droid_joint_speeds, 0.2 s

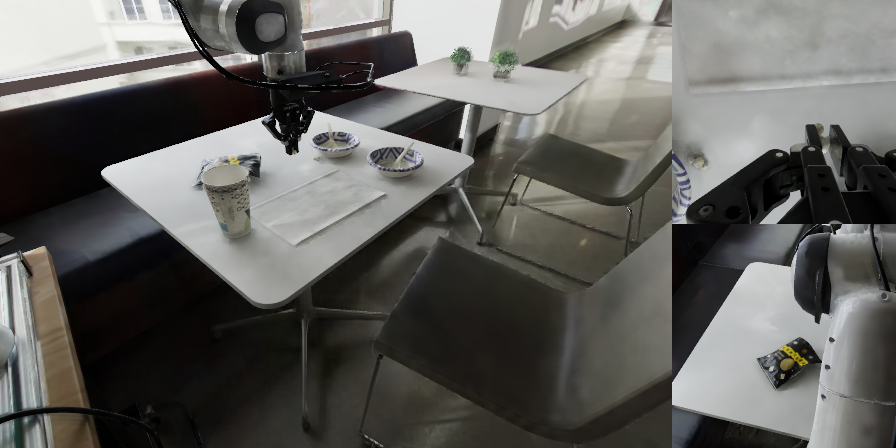R joints 15 34 0 -101 1 136 -78, 644 165 96, 1 0 -100, -100 -2 -1, 15. Camera 222 -534 442, 51 64 -57, 78 -63 -1

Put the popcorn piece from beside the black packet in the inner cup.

[0.00, 0.02, 0.00, 0.01, 0.00, 0.00, 0.00, 1.00]
